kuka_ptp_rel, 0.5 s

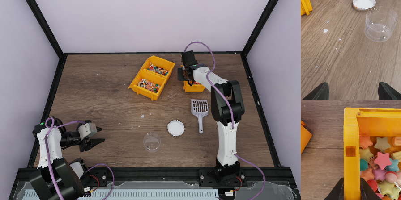R joints 15 124 94 -25 7 11, 533 -180 60, 57 2 -82, 3 -100 0, 9. L joints 29 60 35 -80 59 108, 151 223 134, 31 -81 -50, -93 -36 0, 46. Camera -169 5 945, 52 0 -85, 0 -100 -1

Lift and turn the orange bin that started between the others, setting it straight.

R: PTP_REL {A1 0.01, A2 0.12, A3 0.02, A4 0.09, A5 -0.19, A6 0.08}
R: GRIP(34.8)
L: GRIP(45.2)
